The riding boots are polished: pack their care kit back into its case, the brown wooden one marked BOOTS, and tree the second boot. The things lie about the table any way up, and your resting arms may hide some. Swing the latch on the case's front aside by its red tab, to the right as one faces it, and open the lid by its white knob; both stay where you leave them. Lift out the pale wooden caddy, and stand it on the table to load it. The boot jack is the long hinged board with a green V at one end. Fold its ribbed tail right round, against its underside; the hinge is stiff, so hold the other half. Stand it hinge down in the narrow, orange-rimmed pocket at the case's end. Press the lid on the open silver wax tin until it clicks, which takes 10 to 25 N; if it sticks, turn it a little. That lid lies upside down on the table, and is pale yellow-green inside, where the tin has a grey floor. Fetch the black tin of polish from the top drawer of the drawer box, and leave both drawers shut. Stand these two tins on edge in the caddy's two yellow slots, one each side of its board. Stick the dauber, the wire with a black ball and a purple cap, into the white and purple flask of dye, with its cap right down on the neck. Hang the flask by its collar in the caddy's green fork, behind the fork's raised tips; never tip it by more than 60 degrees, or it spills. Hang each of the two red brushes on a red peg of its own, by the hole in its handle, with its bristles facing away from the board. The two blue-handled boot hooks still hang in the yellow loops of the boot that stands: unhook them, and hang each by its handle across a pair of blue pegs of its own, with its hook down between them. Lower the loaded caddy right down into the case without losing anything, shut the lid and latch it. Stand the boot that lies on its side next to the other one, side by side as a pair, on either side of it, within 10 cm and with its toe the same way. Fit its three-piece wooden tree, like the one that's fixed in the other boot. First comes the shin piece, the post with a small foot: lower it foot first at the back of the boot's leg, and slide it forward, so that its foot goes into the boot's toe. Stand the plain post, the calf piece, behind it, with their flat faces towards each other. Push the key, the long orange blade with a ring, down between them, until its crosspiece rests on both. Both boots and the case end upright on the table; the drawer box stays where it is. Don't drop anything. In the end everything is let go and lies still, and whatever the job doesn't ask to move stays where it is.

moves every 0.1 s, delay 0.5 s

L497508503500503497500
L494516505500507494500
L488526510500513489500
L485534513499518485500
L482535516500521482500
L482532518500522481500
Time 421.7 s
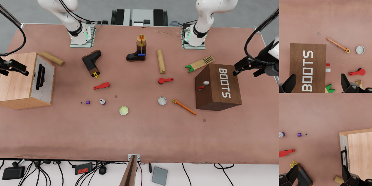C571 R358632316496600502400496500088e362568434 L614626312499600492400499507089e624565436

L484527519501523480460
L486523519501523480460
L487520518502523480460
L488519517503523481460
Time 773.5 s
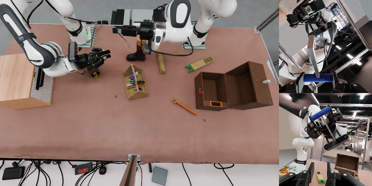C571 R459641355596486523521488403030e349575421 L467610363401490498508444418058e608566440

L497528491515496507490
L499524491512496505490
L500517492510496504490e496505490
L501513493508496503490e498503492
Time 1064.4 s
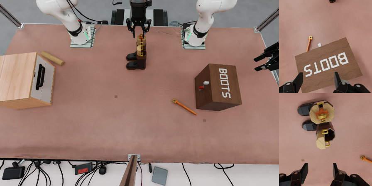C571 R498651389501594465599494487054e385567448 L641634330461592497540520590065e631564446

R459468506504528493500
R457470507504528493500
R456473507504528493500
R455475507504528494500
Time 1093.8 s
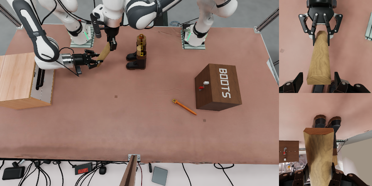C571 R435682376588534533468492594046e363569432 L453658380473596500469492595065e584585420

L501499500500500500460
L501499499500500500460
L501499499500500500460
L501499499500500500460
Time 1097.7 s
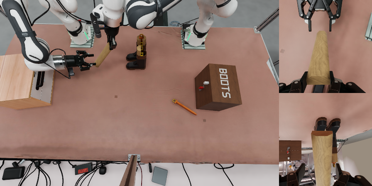C571 R424679370589534532469491595065e360569431 L453658380473596500469492595046e584584420

R469479482492499519500 L509458504508478502490
R473484484493499517500 L507468503508481502490
R470488480492500517500 L508470503508481502490
R468490477491500518500 L509472503509480502490
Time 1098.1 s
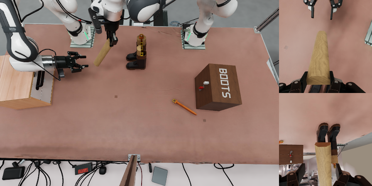C571 R415675364585541532469491595065e359568433 L454650379473596498461491592046e585583422

R472493480492500516500 L507477503508482502490
R470492478492500517500 L509476503508481502490
R468492476492499518500 L510476503508480502490
R471493478492499516500 L509479503508482502490
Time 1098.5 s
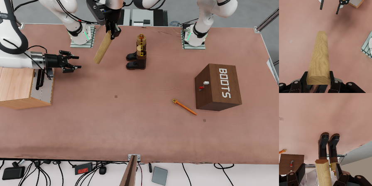C571 R405669358575558531468492594065e361567438 L458636380472596497443486581046e588579425

R470492476492499516500 L511478504508480502490
R468494474492499517500 L513477504509477502490
R476495480493500513500 L510483504508482502490
R481496482494500510500 L513483504508480502490
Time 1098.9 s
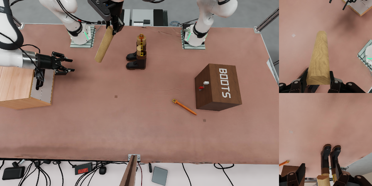C571 R398668352566570527469493595065e361566440 L460630381471596498432481571046e590577427

R483498484495500508500 L515484504509478502490
R488499489497499506500 L517484504510475502490
R493499492498499504500 L520483505510473503490
R498499495 L521484505511473503490
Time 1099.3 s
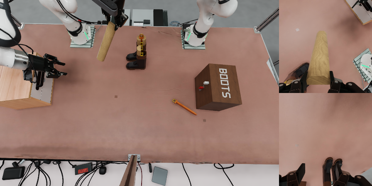C571 R386667343552583522469494595065e361566440 L463622381470595498419476553046e593575430

R500500496 L522485506511472503490
R500500496 L522486505511472502490
R500500496 L521487505511472502490
R501500497 L521489505511473502490
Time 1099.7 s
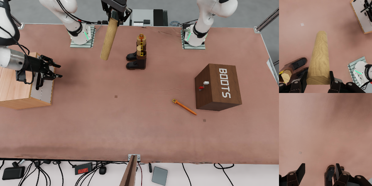C571 R381666340545587519469496595065e361566440 L467617382469595498410471533046e596573432

R502500498 L521490506511473503490
R502500499 L521491506511473503490
R502500499 L521492506511472503490
R502500500 L521492505511472503490
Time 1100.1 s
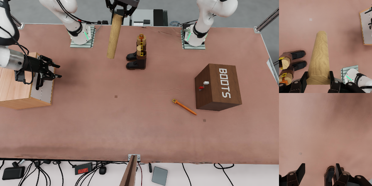C571 R381666339545588519469496595065e361566440 L472613383467594499406468509046e600570436

L520493505511472504490
L520493504511473504490
L520494504511473504490
L519495504511473504490
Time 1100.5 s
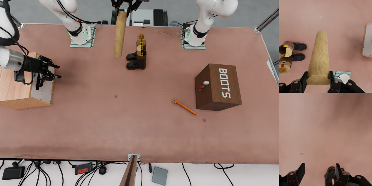C571 R381666339544588518469496595065e361566439 L478609384466594499408467477046e605567442

L518496504511472504490
L518497504511472505490
L517497504511472505490
L517498503511473505490
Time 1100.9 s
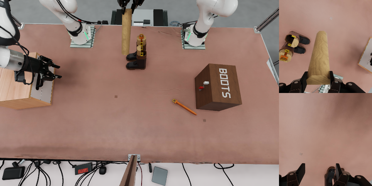C571 R381666338544588518469496595065e361566439 L484607386466594499418470451046e609565447

L518498503510473505490
L517499503510473505490
L517500503511472506490
L517502504511472506490
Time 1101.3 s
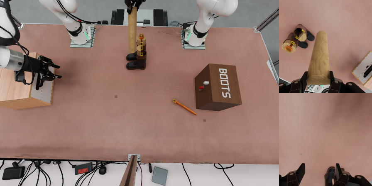C571 R381666338544588518469496595065e361566439 L489607387465594500433474431046e613564451

L518503503511472506490
L518506503511473505490
L518508503511473505490
L514514503509478505490
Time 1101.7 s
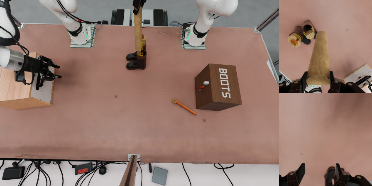C571 R381666338544588518469496595065e361566439 L496607388464593500456483412046e617564458

L510517503506483505490
L507517502504488505490
L504514502503491505490
L502508501502493504490
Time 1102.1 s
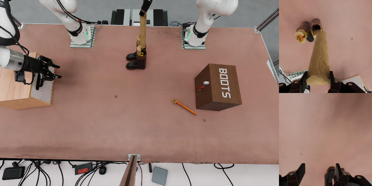C571 R381666338544588518469496595065e361566439 L502609389462593500482492402046e621564464

L498505500502495504490
L495502500501496504490
L492501500501497504490
L491501500501497504490
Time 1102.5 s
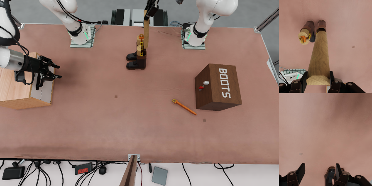C571 R381666338544588518469496595065e361566439 L506616390461592499497498400046e623564469

L489502501501498504490
L489501501501498504490
L489498501501498504490
L490496501501498504490
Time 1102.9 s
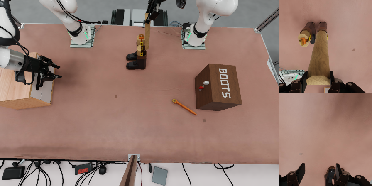C571 R381666338544588518469496595065e361566439 L507620390461592499500499400046e624564470

L490494500501498504490
L490494500501498504490
L490494500501498504490
L492495501501499503490
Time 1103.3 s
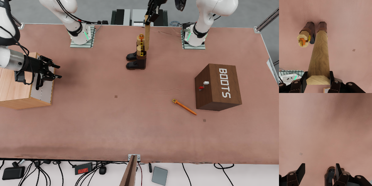C571 R381666338544588518469496595065e361566439 L507622390461592499501499400046e624564470

L494497501
L496498500
L498498500
L498499500
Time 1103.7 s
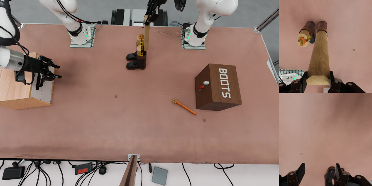C571 R381666338544588518469496595065e361566439 L507622390460592499501499400046e624564470

hold
hold
hold
hold
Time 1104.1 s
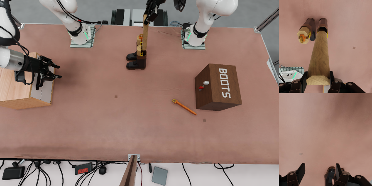C571 R381666339544588518469496595065e361566439 L505621390458591499502500400046e624564470

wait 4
L500504500
L501506500
L501506499
L502508499
L503509499
L503508500
L503507500
L503505500
L502504500
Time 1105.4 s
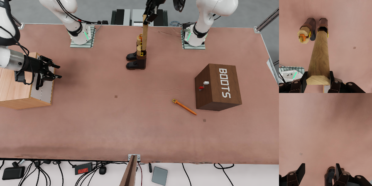C571 R381666339544588518469496595065e361566439 L504622390458591500502500400046e623564470

L502504500
L503503500
L503502500
L503500500
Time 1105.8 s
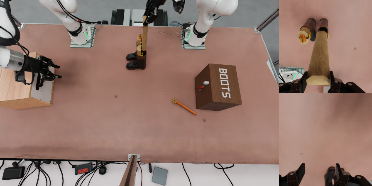C571 R381666339544588518469496595065e361566439 L505623390459591500502501400046e623564469

L503499501
L503498501
L503498501
L503498501
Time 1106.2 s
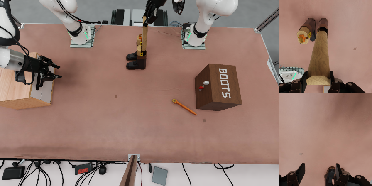C571 R381666339544588518469496595065e361566439 L504624390458591500503501400046e623564469

L503498501
L502499501
hold
hold
